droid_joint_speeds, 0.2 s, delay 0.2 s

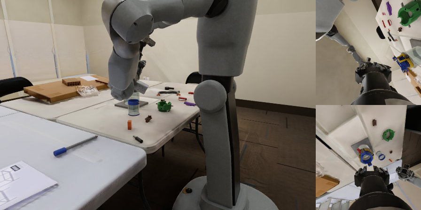R joints 38 59 -90 89 -87 39 25, 512 0 218, 3 53 -85, -89 40 21, 32. L joints 28 -19 59 -102 66 6 -59, 369 72 271, 27 -94 23, 56 -5 -83, 22. Camera -246 975 371, 49 -82 -29, -86 -51 0

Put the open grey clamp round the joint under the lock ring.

[0.30, -0.11, -0.47, 0.09, 0.91, -0.09, -0.30, 0.69, 0.00, 0.00, 0.00, 0.00, 0.00, 0.00, 0.00, 0.77]
